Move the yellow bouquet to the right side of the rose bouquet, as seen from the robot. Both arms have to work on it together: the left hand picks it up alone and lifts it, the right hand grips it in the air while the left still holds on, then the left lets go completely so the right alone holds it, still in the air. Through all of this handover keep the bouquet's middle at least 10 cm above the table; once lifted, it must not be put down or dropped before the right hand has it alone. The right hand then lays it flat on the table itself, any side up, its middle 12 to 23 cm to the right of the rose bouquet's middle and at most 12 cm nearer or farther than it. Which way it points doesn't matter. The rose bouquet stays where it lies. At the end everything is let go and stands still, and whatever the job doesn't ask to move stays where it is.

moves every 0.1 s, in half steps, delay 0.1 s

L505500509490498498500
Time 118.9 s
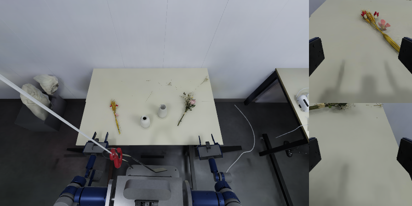C562 R597788331505538592595470508086e606770188 L395787335502537593600501498087e391773194

L512496518482494497500
L524496531470492494493
L527496544460490492493
L530492549460488492493
L533490550462488493495
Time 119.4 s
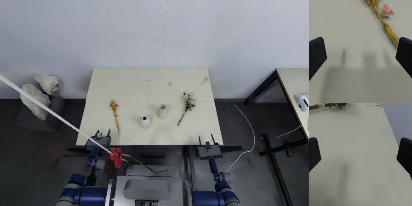C562 R597788330505538592595470508086e606770188 L400789342497562579600497505079e395783223

L533494550460488492494
L532496548458488491495
L532496548460488492493
L534498549460488492494
L533502546458488491494
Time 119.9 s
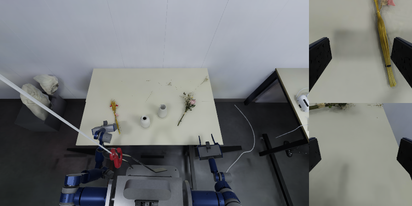C562 R597788330505538592595470508086e606770188 L408792353495588546598496519068e408776270

L533502546457488493495
L526502541459488494493
L524502536460488492495
L516498524468490493500
L510492517478494495500
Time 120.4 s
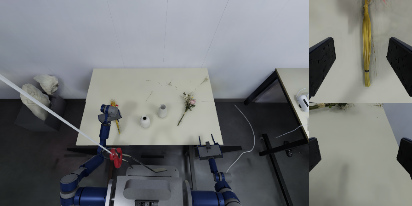C562 R597788330505538592595470508086e606770188 L416795362499600507595499531059e415756296

L504494510489498500500
L500494506
L498496504
L499496502
L499496502
L499496502
hold
R495490507500496500500 L498512506500498500493
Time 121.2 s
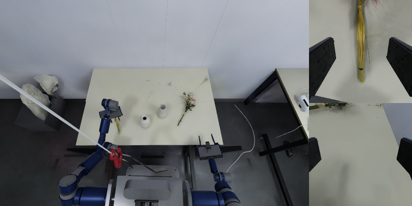C562 R597788330505538592595470508086e607770189 L417795364500600499595500532059e415749301

R489482515498492499500 L494528508500498500493
R473462530499488497494 L497540507502500501487
R458442543499486497494 L497550507502500501488
R444432553499484497494 L497544503500498500487
R431428558500484496500 L498536499500500500490
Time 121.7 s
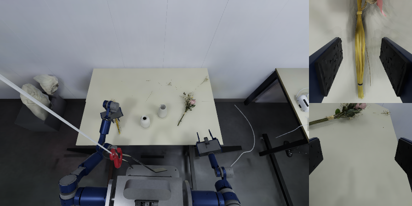C562 R590779338497540592593468517081e612774203 L417803366500600500594500533039e415751300

R419430555499484497495e474540643 L500524500500500500488
R413432553499482497495 L500512500500500500490
R407440548499482497494 L500504500500500500472
R400446543499484497500 L500502500500500500475
R395452539499484497495 L500500500500500500493
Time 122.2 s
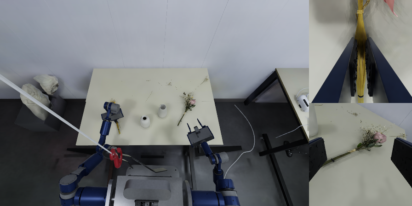C562 R567763351483542589588466533072e605781238 L416808366500600500594500533008e414753299

R392454538501484498500 L500500500500500500493
R391462533499484497494 L500488500500500500493
R388468530499484497495 L502474501
R387472527499484497495 L506446502502494496493
R386476525499482497500 L508422506503488493493
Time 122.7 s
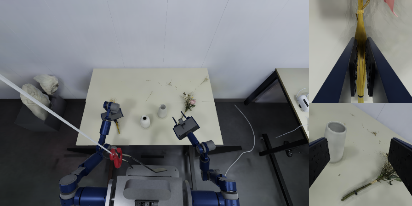C562 R537753360471544585581464546064e585778261 L416804366500600500594500534008e415751300

R385478522498482499494 L516408513506482490493
R382480519496484498495 L525402519508476486493
R383484517499484497495 L537406526509476484493
R383486517499484497495 L544408531511476485493
R383490512497484497494 L552416536511476485493
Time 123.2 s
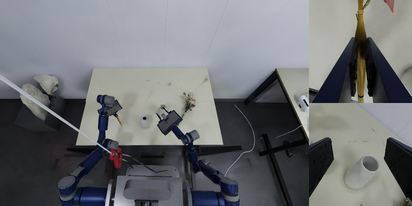C562 R506749366459547578572464559056e568770273 L423780371511599508584487552008e419741305

R381490512499482497500 L561424542509476484493
R390494511499482497495 L567432547508476486493
R401494509499484497500 L573440549508476486493
R420498506497484497494 L568454545511474485493
R434498503497484497495 L561462542511474485493
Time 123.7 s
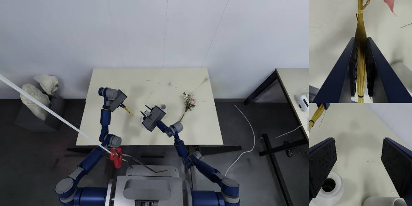C562 R477748369449550570561463570048e555760279 L440762382522596520566471569008e427727308

R458498502498488499500 L542476530507482488493
R476498501500490500500 L527488518506488492493
R488500502 L512496507502494496493
Le492502503
Le490504503
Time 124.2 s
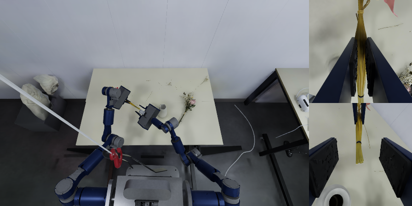C562 R469748369444551565554463576046e552756282 L449758388526593527554463575008e431724307

hold
hold
hold
R493506508500500500493
R487512516500500500493
R477520525500500500488
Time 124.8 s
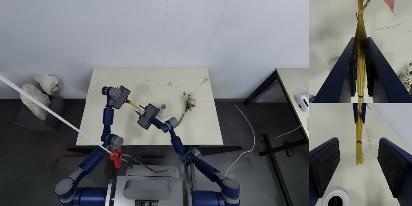C562 R468749371444551565554463576041e552756282 L449757388526593527554462575008e430724308

R470526531500500500490
R475526529501500498492
R479518524500500500494
R485512515
R492508510
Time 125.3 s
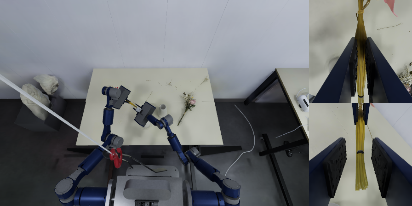C562 R461755377444551565553463576027e549753283 L449757388526593527554462575008e430724308

R496502505500500500473
R498500499500500500473
R500500500500500500493
R500500500500500500493
R500500500500500500493
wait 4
L500500500500500500528
L500500500500500500528
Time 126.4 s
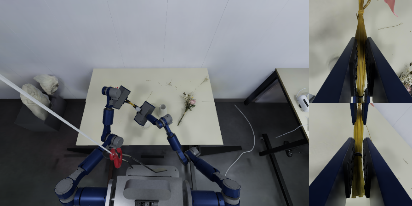C562 R461756379444551565553462576008e549752283 L448758388526593527554463575015e430724308

L500500500500500500512
hold
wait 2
L493482495500500500508
L487464490500500500508
R517500496 L468448478
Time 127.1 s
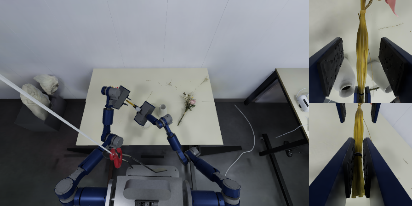C562 R461756379444551565553462576008e549753283 L448756387526593527554463576041e429724308

R535500495 L452438469
R573502491499510502493 L437448470506506507500
R603502486498518504493 L427460468510512513500
R615504484499528508493 L420474467515520521507e456530508
R621504485500538511493 L415486470518528529507e446544504
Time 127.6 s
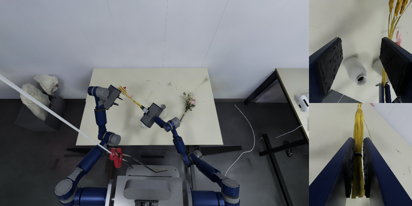C562 R478754376448550570562465570008e556760279 L432742380522593531562462569045e424723310

R623506484498540510493 L413504469519530532506
R622504483497540512493 L413510471520528530505
R622504483497540512493 L414522471518528529506
R622504483497540512493 L416528474520528530505
R622502483497540512493 L425536478520528530506
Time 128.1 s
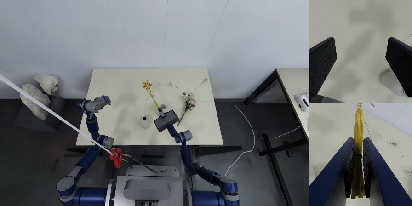C562 R511755372473546584587474542008e560771266 L409743372506589545587473541057e409738308

R622504483498540510493 L435542480520528530500
R622504483500540511493 L454542485520530530505
R621502480499540513493e487510464 L469542492520530530500
R621502480497540512493e481504473 L484530496514522523500
R620502482497540512493 L494520498510514517500
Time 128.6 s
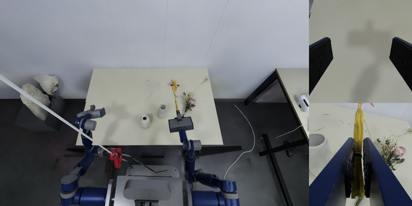C562 R549755366504546588599486503008e559776256 L395754368497579561599496510066e394757296

R620504482497540512493 L498510499505508509500
R621508480497540512493 L499506497
R619522480499540513493
R616534481499540513493
R603558482499532508493
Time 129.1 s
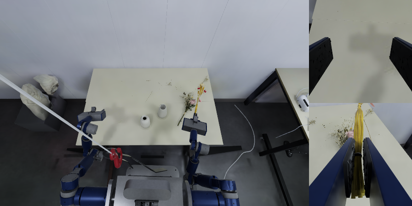C562 R578759362529550582595497469008e558777253 L395755368496577564600500506066e391761293

R590574481498522506493
R569594479497510501493
R550604484
R531602487
R518596488
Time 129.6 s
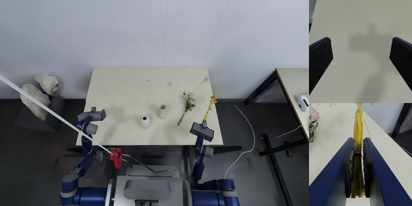C562 R599784357539551577589499455008e567782238 L395755368496577564600500506066e391761293

R508584490
R501572492
R498556495
R499544497
R499530497
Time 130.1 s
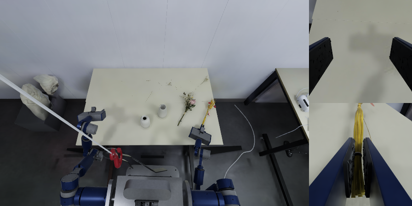C562 R599801355538552577590500456008e570784227 L395755368496577564600500506066e391761293

R499516497e490498492
R500506500
hold
hold
hold
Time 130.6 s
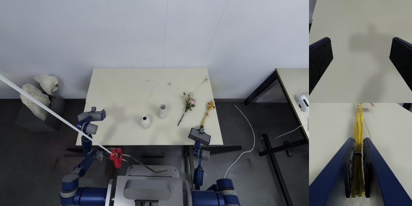C562 R599804355538551577590499456008e570783226 L395755368496577564600500506066e391761293

R500500500500500500523
R500500500500500500523
R500500500500500500509
hold
hold
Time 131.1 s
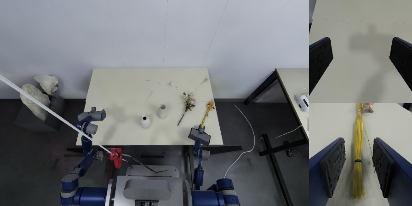C562 R599804355538551577590499456030e569783225 L395755368496577564600500506066e391761293

hold
R497486492500500500522
R492472484500500500522
R486446471502500501505
R480430459
R484440470
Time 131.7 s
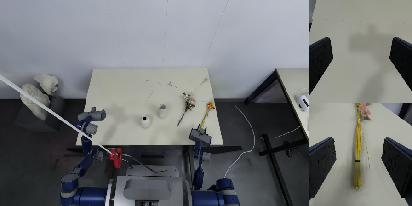C562 R596793349538551577590500456051e568783224 L395755368496577564600500506066e391761293

R489460478
R494482489
R499496497
hold
hold
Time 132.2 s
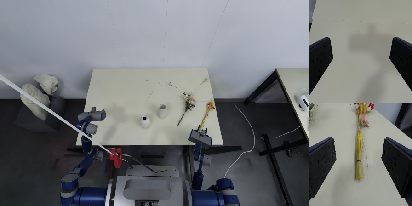C562 R595788347538551577590500456051e565782223 L395755368496577564600500506066e391761293

hold
hold
hold
hold
hold
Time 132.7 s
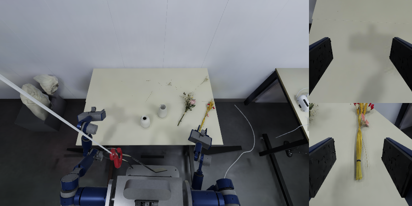C562 R595788347538551577590500456051e565782223 L395755368496577564600500506066e391761293

hold
hold
hold
hold
hold
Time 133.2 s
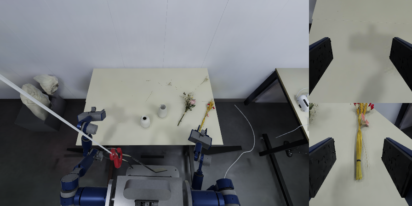C562 R595788347538551577590500456051e565782223 L395755368496577564600500506066e391761293

done
